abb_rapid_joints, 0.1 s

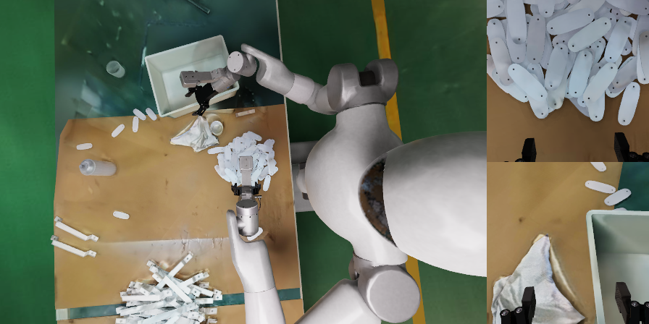R joints -6 14 23 -117 -15 55 52, 460 -320 204, 77 22 -60, 28 -96 1, 71. L joints -88 33 105 -118 -69 58 -13, 280 6 170, -1 -30 -95, -100 2 1, 71. Camera 287 -31 994, 0 -7 -100, -100 7 0
T_ROB_R: MoveAbsJ [-5.6,14.0,23.2,-117.5,-15.0,55.1,52.2], vmax, fine, tool0;
T_ROB_R: g_MoveTo 70.6;
T_ROB_L: MoveAbsJ [-88.3,33.1,105.1,-117.7,-68.7,57.7,-12.7], vmax, fine, tool0;
T_ROB_L: g_MoveTo 70.6;

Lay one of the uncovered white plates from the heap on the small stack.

T_ROB_L: MoveAbsJ [-88.5,33.2,105.3,-117.6,-68.8,57.8,-12.7], vmax, fine, tool0;
